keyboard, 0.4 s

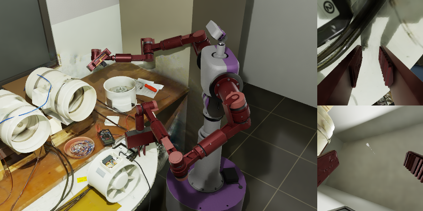R -335 839 1720, 29 -53 -80, 69 -46 56, 92. L -95 1242 1343, 2 100 -1, 93 -1 36, 22. Camera 1235, 0 56 83, 100 0 0

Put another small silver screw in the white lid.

L> a3 f13 s1
